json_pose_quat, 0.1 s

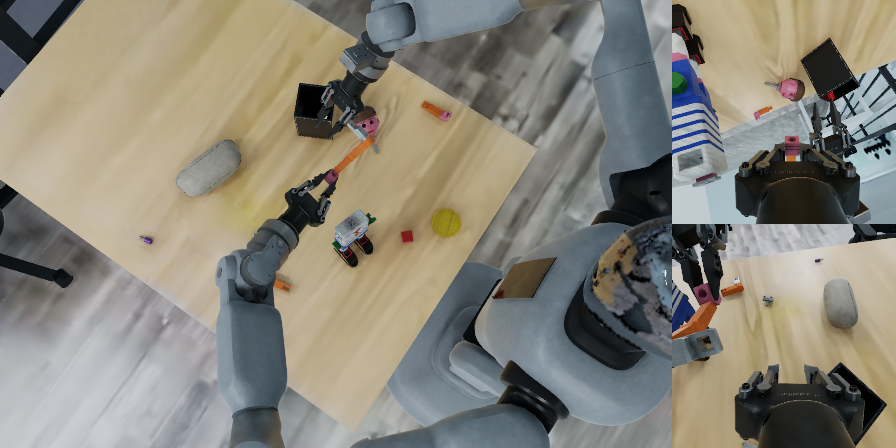R 565 -129 152, 16 59 -79, 97 -26 0, 35. L 478 -33 216, 3 -90 -43, 93 -14 35, 20. Camera 251 250 1356, 14 -18 -97, -82 -57 -1
{"right": {"position": [0.565, -0.129, 0.152], "rotation": [0.196, -0.751, -0.575, -0.259], "gripper": 0.035}, "left": {"position": [0.478, -0.033, 0.216], "rotation": [0.449, 0.698, 0.477, -0.289], "gripper": 0.020}}

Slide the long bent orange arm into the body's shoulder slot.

{"right": {"rotation": [0.196, -0.751, -0.575, -0.258]}, "left": {"position": [0.482, -0.024, 0.200], "rotation": [0.441, 0.671, 0.519, -0.293], "gripper": 0.000}}
